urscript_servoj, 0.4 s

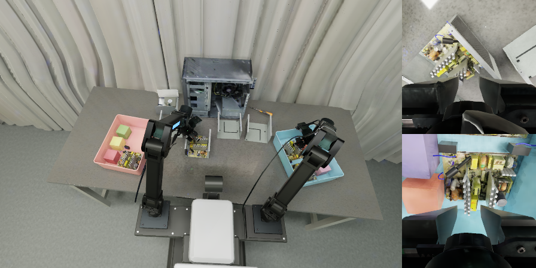R joints -36 130 92 -41 -12 -53, 395 -492 100, 26 8 -96, -31 95 0, 34. L joints -14 120 77 -34 9 28, 408 125 124, 18 -19 -96, 68 73 -1, 30. Camera -188 37 1146, 51 2 -86, 4 -100 0
servoj([-0.6264, 2.2751, 1.6010, -0.7114, -0.2164, -0.9264]) # right
rq_move(153) # right
servoj([-0.2402, 2.0941, 1.3467, -0.5887, 0.1547, 0.4909]) # left
rq_move(163) # left

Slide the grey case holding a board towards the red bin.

rq_move(151) # right
servoj([-0.2641, 2.0398, 1.2599, -0.5218, -0.0357, -0.2155]) # left
rq_move(159) # left
